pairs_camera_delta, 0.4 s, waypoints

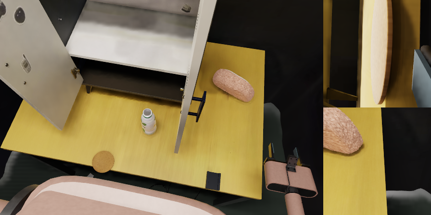R 430 149 872, 19 -68 71, 98 17 -11, 78. L -306 312 1082, 59 -69 42, 2 53 85, 41. Camera 1132, 0 -42 -91

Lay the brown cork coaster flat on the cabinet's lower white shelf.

R: position x=+0 y=+0 z=+0 | L: position x=+19 y=-14 z=+26 rotation rx=+7.0 ry=-0.7 rz=+1.0 grip=+1
